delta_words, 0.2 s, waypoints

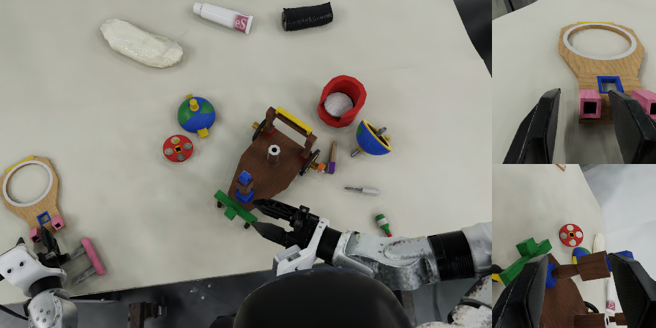R 21 570 140, -87 24 42, 0 -87 49, 46. L -394 663 123, -53 25 81, 83 -1 55, 37. Camera 686, 0 93 37, 100 0 0

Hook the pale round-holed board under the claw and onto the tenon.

R right 1 down 2 away 2 tipnear 6 cw 5 tipleft 8 L right 2 down 1 away 1 tipaway 0 close 14
